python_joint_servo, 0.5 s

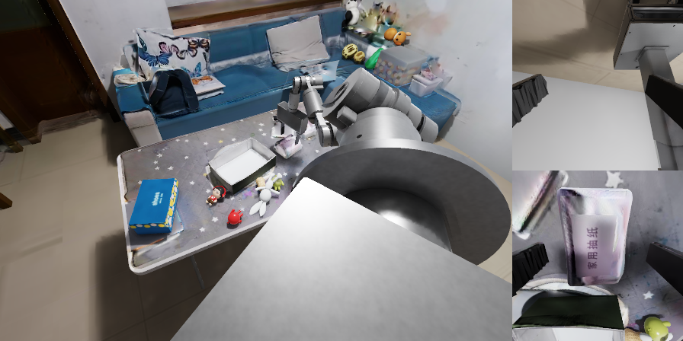R joints 115 -36 -42 -43 6 95 55, 494 -922 86, 0 0 -100, -97 22 0, 96. L joints 9 77 -138 13 42 119 -16, 542 450 161, -73 0 -68, 0 -100 0, 96. Torso joints 144. Base. Head -52 48. Camera 40 -49 918, 41 -53 -75, -80 -60 -1
right.servo_j([2.001, -0.620, -0.731, -0.753, 0.101, 1.658, 0.954])
right.gripper.move(0.096)
left.servo_j([0.163, 1.337, -2.400, 0.220, 0.739, 2.080, -0.288])
left.gripper.move(0.096)
torso.move(0.144)
base.move(0.000, 0.000, 0.000)
head.move(-0.915, 0.839)

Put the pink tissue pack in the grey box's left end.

right.servo_j([1.999, -0.628, -0.724, -0.704, 0.093, 1.601, 0.960])
